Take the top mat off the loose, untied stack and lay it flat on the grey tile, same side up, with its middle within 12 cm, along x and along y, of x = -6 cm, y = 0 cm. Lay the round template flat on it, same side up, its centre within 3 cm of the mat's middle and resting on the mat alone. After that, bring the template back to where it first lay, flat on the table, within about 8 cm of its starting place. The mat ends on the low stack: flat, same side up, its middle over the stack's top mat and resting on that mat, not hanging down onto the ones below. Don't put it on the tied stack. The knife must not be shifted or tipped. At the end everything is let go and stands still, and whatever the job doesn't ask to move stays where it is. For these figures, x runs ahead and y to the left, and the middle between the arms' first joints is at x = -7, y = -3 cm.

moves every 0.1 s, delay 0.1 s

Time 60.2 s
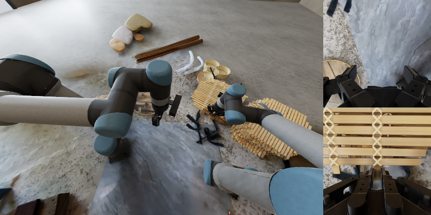C558 R592671344502600508584503445014 L496624314500600499464499407085

R500501500500500500487
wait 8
R499497499
R498494499
R496486496
R493479495
R481472486
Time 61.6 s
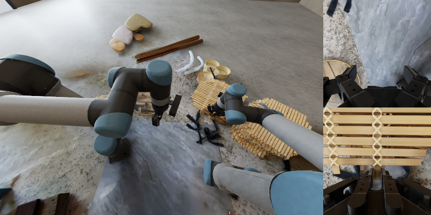C558 R591669342501600508583503445014 L496624314500600499464499407085

R471471478500501499490
R455481464500502500490
R447492457499503500490
R440501452
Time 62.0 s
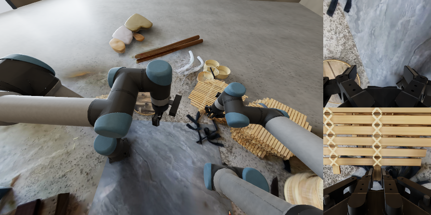C558 R580662333501600507583502444014 L496624314500600499464499407085

R440502452499503500490
R440504451
R441505451499503500490
R441506451499503500490
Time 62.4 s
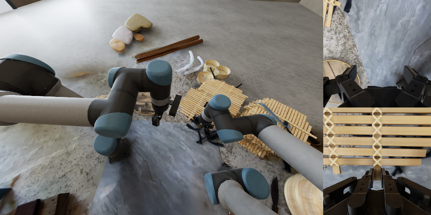C558 R558664316501600505581502441014 L496624314500600499464499407085

R441507451499503500490
R441509451499503500490
R441510451
R441511452500502501490
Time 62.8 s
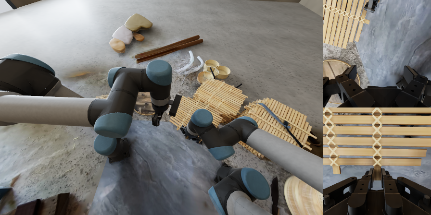C558 R537668298501600503578501438014 L496624314500600499464499407085

R441512452500502501490
R441513452
R440514452499502500490
R440515452
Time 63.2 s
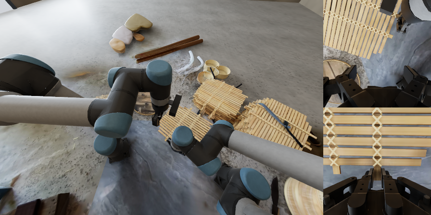C558 R516673281501600502577500436014 L496624314500600499464499407085

R440515453499502501490
R443518455
R446521457499502501490
R458528466
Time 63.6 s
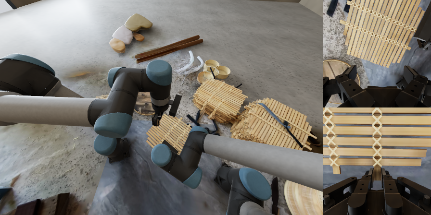C558 R495679264501600500575500434014 L496624314500600499464499407085

R469532475
R481533486
R486531490
R492521495
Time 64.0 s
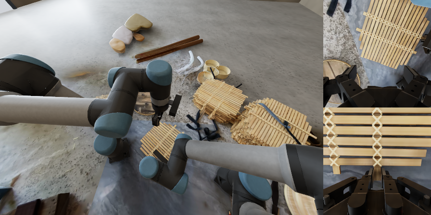C558 R485691256501600500575499434014 L496624314500600499464499407085

R495513497
R498505499
R498504499
R499501499
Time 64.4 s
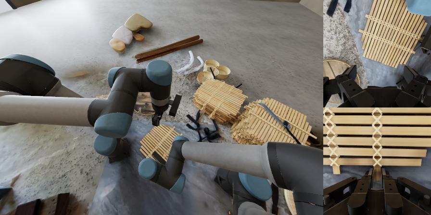C558 R484696255501600500575499434014 L496624314500600499464499407085

hold
R499499499
R498499499
R498499499
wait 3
R500499500500500500518 L498502504500501500500
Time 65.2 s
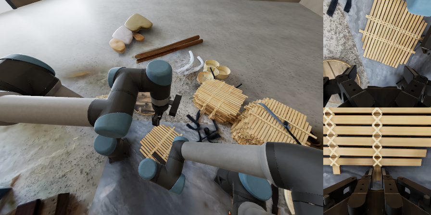C558 R484697255501600500575500434014 L496624314500600499464499407085

R500500500500500500518 L497504509500502500500
R500500500500500500518 L492510521500505500500
R499500500500500500511 L489514530500507500500
R500496500 L483522545500510500500
